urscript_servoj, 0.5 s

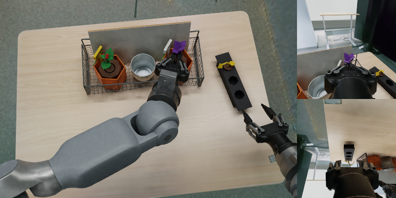R joints -45 18 -61 110 -122 -25 -37, 378 -290 89, 83 17 -53, -19 98 0, 58. L joints 37 -69 41 -92 -57 15 -47, 557 -90 150, 82 -32 -47, -36 -93 0, 6. Camera 100 46 1077, 33 -4 -94, -11 -99 0
servoj([-0.7900, 0.3083, -1.0576, 1.9221, -2.1243, -0.4278, -0.6401]) # right
rq_move(109) # right
servoj([0.6484, -1.1963, 0.7217, -1.6027, -0.9957, 0.2542, -0.8133]) # left
rq_move(241) # left

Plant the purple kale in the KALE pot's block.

servoj([0.6529, -1.1982, 0.7223, -1.5878, -0.9874, 0.2425, -0.8047]) # left
rq_move(255) # left
